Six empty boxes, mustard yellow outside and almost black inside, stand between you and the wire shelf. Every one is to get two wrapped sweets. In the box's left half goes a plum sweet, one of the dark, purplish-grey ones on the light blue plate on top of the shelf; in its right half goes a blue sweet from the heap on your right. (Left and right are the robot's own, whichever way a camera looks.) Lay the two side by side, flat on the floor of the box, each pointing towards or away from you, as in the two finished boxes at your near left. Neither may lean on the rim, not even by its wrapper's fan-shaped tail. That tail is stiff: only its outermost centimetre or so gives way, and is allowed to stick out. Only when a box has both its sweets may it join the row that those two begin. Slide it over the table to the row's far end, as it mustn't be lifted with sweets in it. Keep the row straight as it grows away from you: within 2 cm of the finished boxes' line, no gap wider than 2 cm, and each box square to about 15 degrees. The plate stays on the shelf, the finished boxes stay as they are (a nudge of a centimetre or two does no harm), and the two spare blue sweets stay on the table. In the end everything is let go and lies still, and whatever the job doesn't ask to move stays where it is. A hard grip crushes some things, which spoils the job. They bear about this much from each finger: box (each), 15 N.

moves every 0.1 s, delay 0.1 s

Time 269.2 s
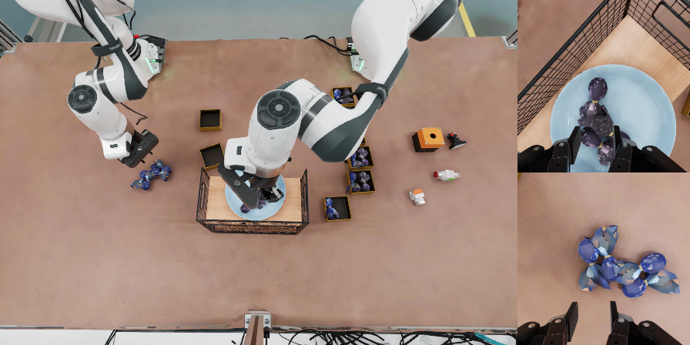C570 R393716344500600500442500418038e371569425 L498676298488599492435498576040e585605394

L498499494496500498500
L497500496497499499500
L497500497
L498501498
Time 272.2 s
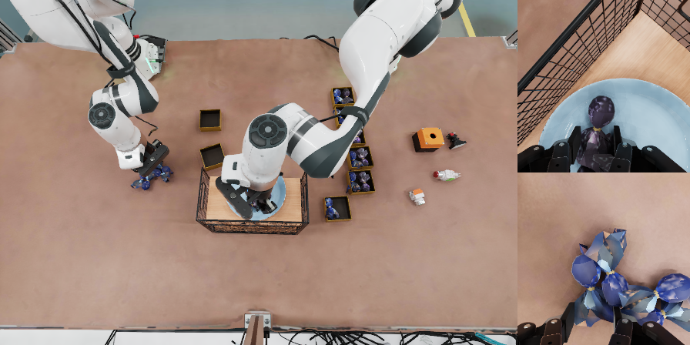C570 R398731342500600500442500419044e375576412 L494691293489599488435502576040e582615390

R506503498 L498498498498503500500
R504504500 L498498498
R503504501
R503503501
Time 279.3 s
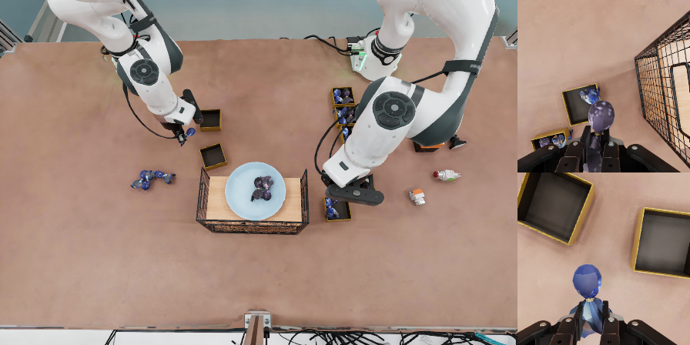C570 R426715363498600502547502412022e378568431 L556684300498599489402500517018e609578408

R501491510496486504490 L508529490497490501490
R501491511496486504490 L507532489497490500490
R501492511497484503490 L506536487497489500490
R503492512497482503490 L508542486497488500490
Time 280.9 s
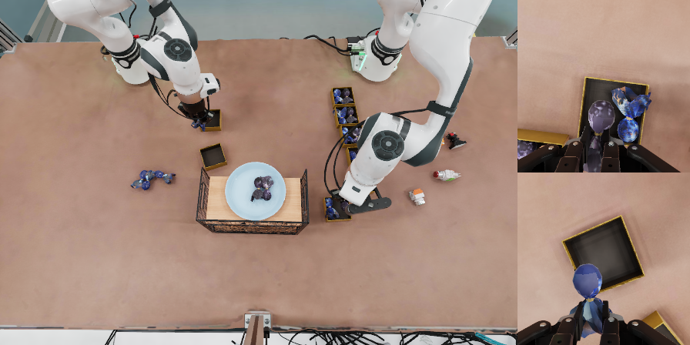C570 R442716379494600499595505468022e381568434 L571719302500599490402498482018e608586399

R506504508498482503490 L494500485496501498490
R507504508498482503490 L495502488
R505504506499486503490 L497503491
R505504505499488503490 L499504494
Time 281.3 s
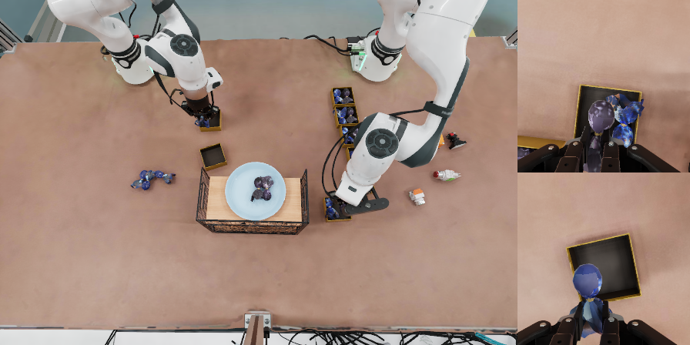C570 R444717382493600498599506484022e382568434 L569718300502599486402500483018e607586399

R505504503498489503490 L500503497
R506504503498488503490
R507504503498488502490
R508504503499488502490 L501498501
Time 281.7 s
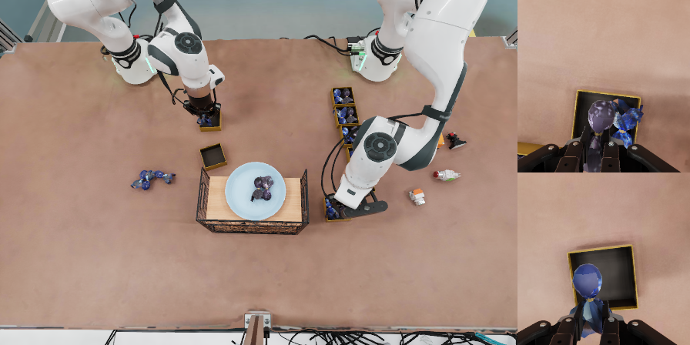C570 R446717385492600498600507494022e383568434 L569719298502599486402500483018e606588397

R507503500499490502490 L501498502
R505502498498493502490 L501498502
R503502496498495502490 L501498502
R502501496498497502490 L501498502
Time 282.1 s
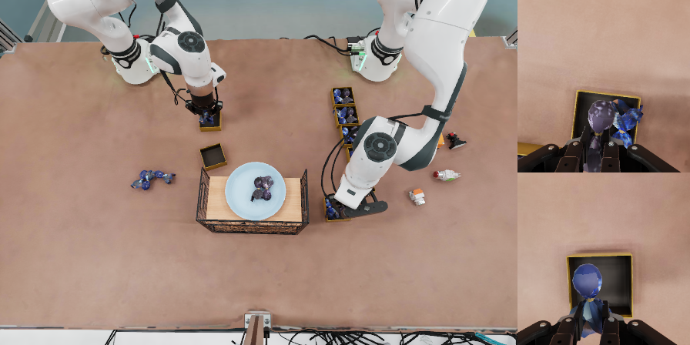C570 R447718386492600498600508501022e383568433 L569719298502599486402500483018e606588397

R502501496498497502490 L501498502
R502501496498497502490 L501498502
R502501497 L501498502
R500501498 L501498502
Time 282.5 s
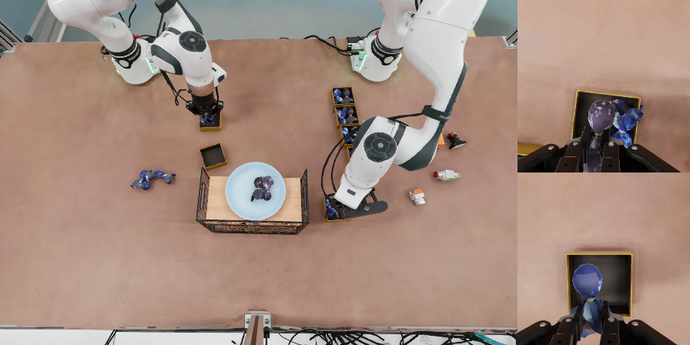C570 R447718385492600497600508504022e384569433 L569719298502599486402500483018e606588397

L501498502
R498500499 L501498502
R498499499 L501498502
L501499502
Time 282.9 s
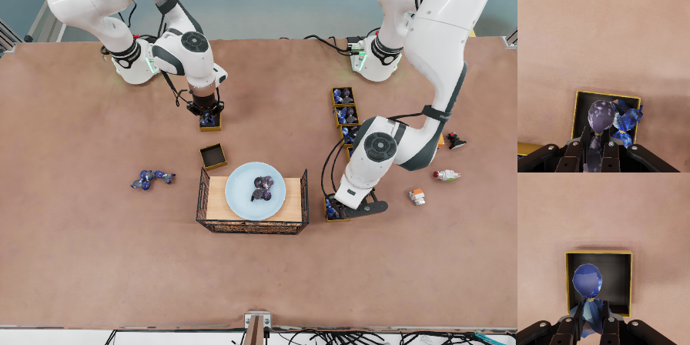C570 R448719385491600497599509505022e384569432 L569719298502599486402500483018e606588397

L501500503
L500500503
L500500503
R498504501499501499490 L500500503
R497508503499502499490 L500500503
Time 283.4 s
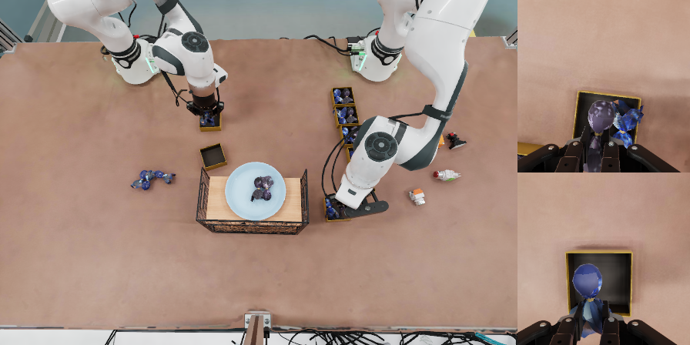C570 R447718385490599497599510504022e384569432 L569719298502599486402500482018e607587398

R496512503 L499506501
R497516504 L498511500501501500490
R499517504 L498516499
R500518504 L497519497
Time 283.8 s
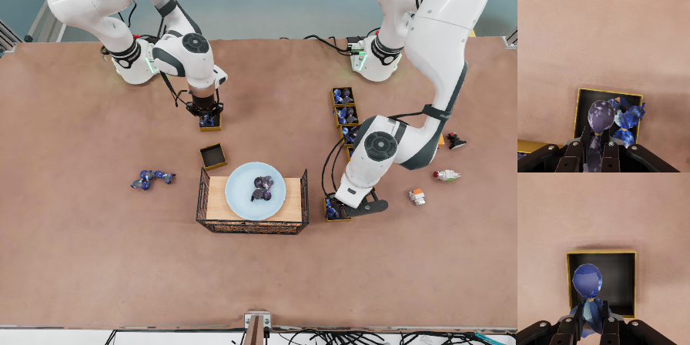C570 R446721385489599496599511502022e385569431 L569720299502599486402500482018e607587398

R500517503 L498522495
R499516503 L498524493
R498515503 L500525492
R497514502 L501525492
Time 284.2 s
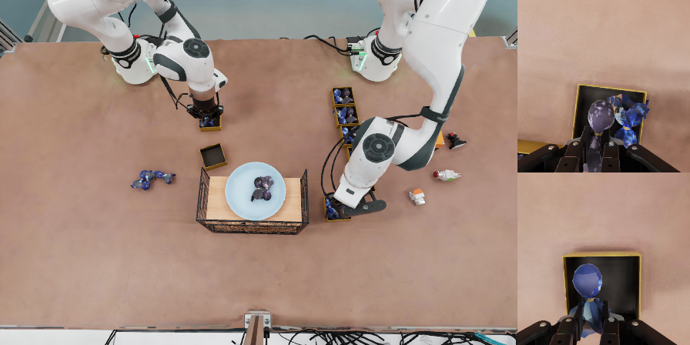C570 R446725385489599496599511502022e386571427 L569723300502599487402500483018e606588397

R497514503 L503524492
R497514503 L504523492
R498511504 L503518492
R499507504 L501514492
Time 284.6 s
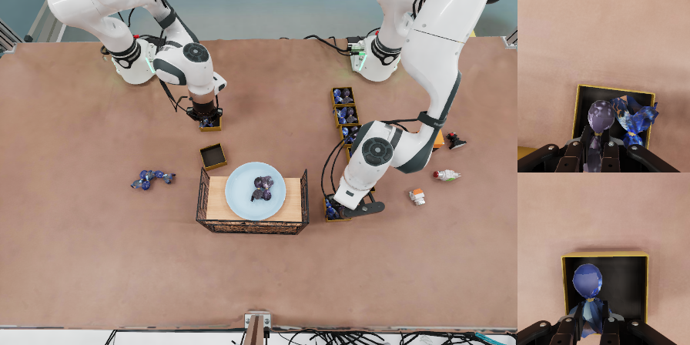C570 R444728385489599496599511502022e387572425 L571727300502599488402500482018e606590395

R500504504 L500510492
R501502504 L499508492
R501501504 L499508492
R501501504 L499506493
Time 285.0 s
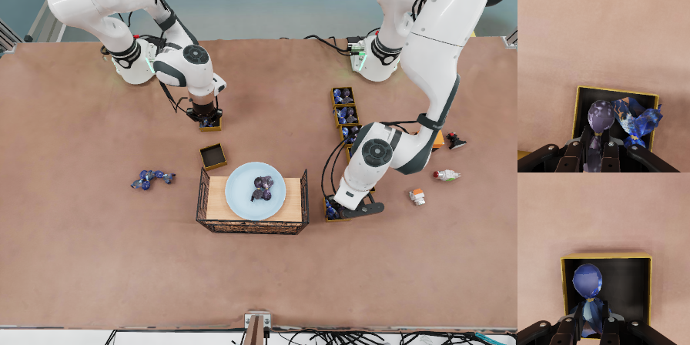C570 R444729385489599496599511502022e388573424 L571729300502599487402500483018e606591394

R500501503 L500504493
R499501502 L500501494
R499500501500501500514 L500500495500501500514
R499499500500501500508 L500499498500501500508
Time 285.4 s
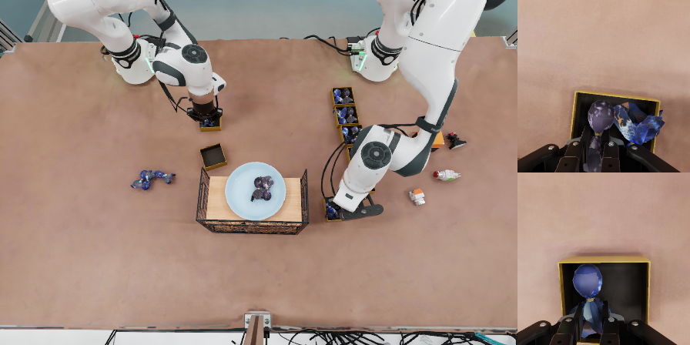C570 R444730386491600496600509502022e388573424 L571731299502599487401500483018e606593393

R499499499500501500508 L500499500501500500508
R499499499
R499498499 L500500502
R500498500 L500500503
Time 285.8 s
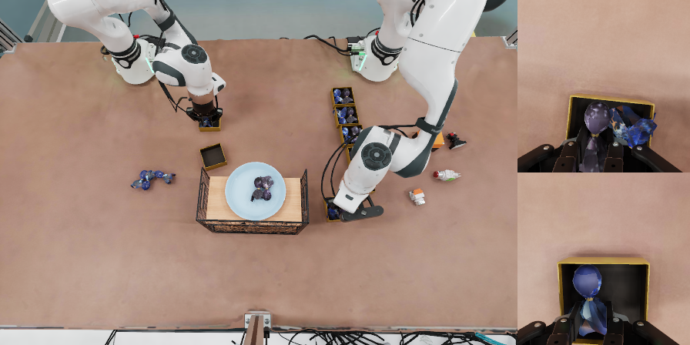C570 R444730386491600496600509501030e388573424 L571731298502599486401499484025e606593393

R500498500 L500500503
L500500503
L500499502
hold
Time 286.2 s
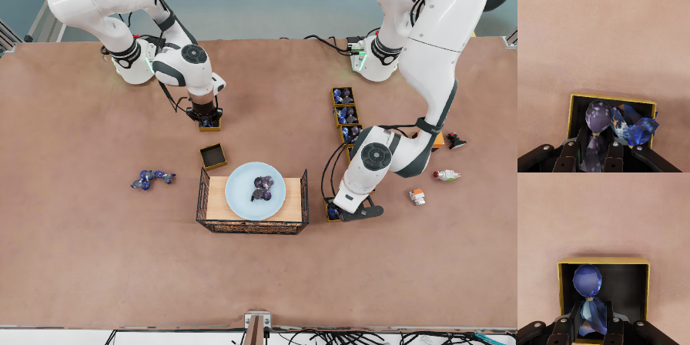C570 R444730386491600496600509501030e388573424 L571731298502599487401500483025e606593393

hold
hold
R500493500 L499498500500504500500
R500487500 L499496499500508500500
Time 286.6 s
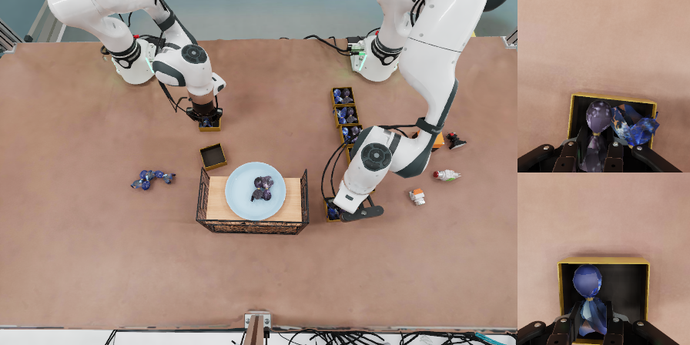C570 R444730386491600496600509501030e388573424 L571731298502599487401500484025e606593393

R500479499 L502495499500509500500
R499472500 L505494499500508501500
R497468495 L514494501500505501500
R496467490 L521494502
